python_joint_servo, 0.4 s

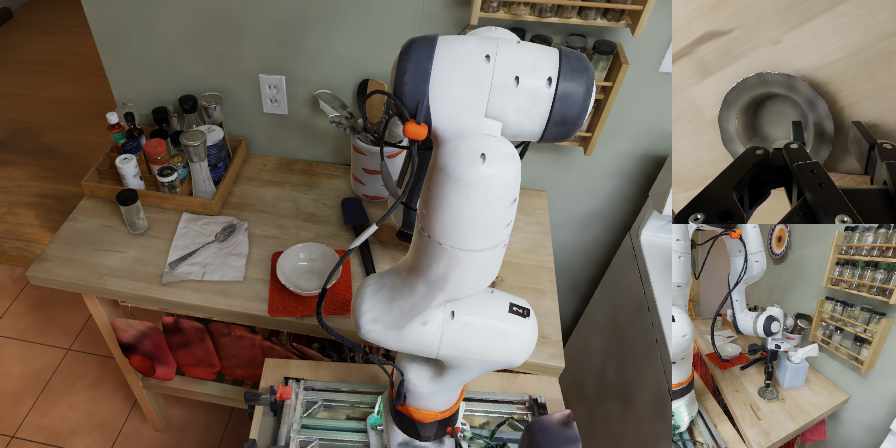R joints -8 1 -1 -158 -32 149 54, 335 -91 31, -17 -25 -95, 55 78 -30, 39. Camera -449 115 964, 70 5 -71, 8 -100 0
arm.servo_j([-0.143, 0.022, -0.022, -2.754, -0.552, 2.598, 0.935])
arm.gripper.move(0.039)

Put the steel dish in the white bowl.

arm.servo_j([-0.150, 0.058, -0.032, -2.739, -0.565, 2.611, 0.940])
arm.gripper.move(0.038)
